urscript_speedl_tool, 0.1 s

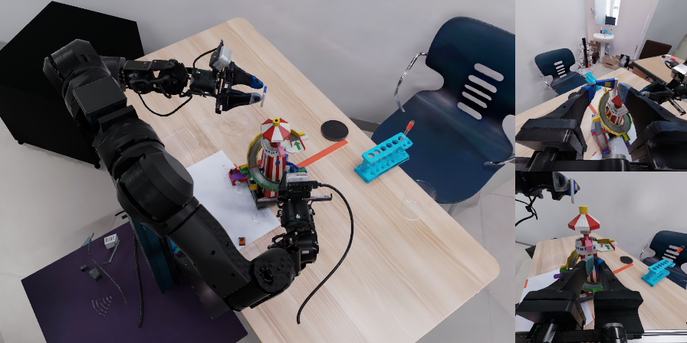R 80 873 618, -8 0 100, 100 1 8, 0. L 13 767 753, 99 11 -10, -9 -4 -99, 35. Camera 1094, 1 82 57, 100 -1 0

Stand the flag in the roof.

speedl(in_tool([0.000, 0.000, 0.000, 0.00, 0.00, 0.00]), a=5) # right
rq_move(255) # right
speedl(in_tool([0.025, 0.041, 0.041, -0.07, 0.27, 0.15]), a=5) # left
rq_move(255) # left
